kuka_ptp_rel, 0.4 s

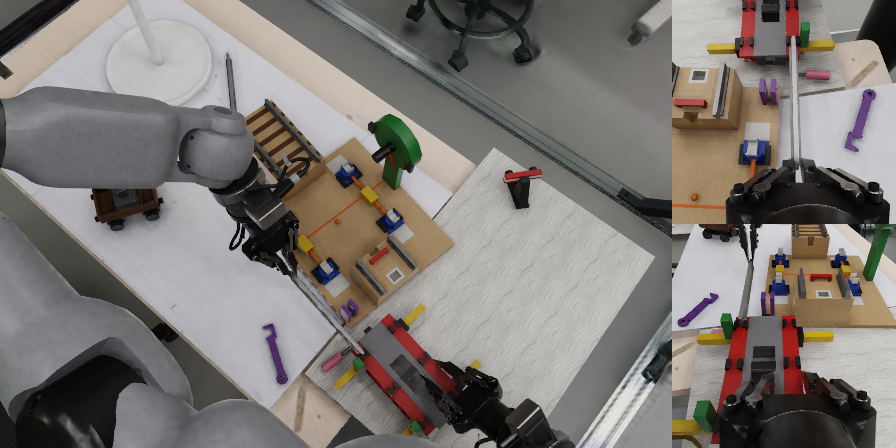R joints -72 62 14 118 -14 -27 -67, 294 13 53, 11 76 -64, 99 -15 0, 30. L joints 99 10 -34 -116 -25 2 48, 271 277 66, -5 -41 -91, -99 15 -1, 6. Camera 91 35 1016, 29 24 -93, 64 -77 0

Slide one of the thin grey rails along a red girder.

R: GRIP(19.1)
L: PTP_REL {A1 1.96, A2 0.98, A3 -1.48, A4 -0.94, A5 -0.70, A6 0.91, A7 -1.32}
L: GRIP(0.0)
